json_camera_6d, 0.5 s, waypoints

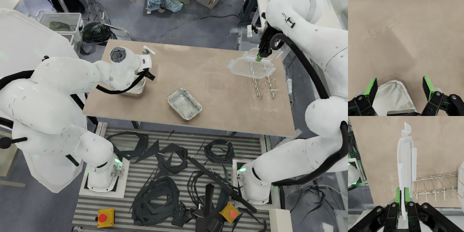R 410 -282 945, -13 56 82, 15 -80 58, 4. L -158 -245 1118, 20 0 98, 79 59 -16, 81. Camera 991, 1 -45 -89
{"right": {"position": [0.410, -0.282, 0.945], "rotation": [-0.980, -0.200, -0.018, 0.153, -0.803, 0.577], "gripper": 0.004}, "left": {"position": [-0.158, -0.245, 1.118], "rotation": [0.577, -0.808, -0.118, 0.792, 0.589, -0.159], "gripper": 0.081}}

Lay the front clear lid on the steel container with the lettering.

{"right": {"position": [0.358, -0.265, 0.939], "rotation": [-0.949, -0.315, 0.010, 0.240, -0.701, 0.672], "gripper": 0.000}, "left": {"position": [-0.158, -0.245, 1.118], "rotation": [0.577, -0.808, -0.118, 0.792, 0.589, -0.159], "gripper": 0.081}}
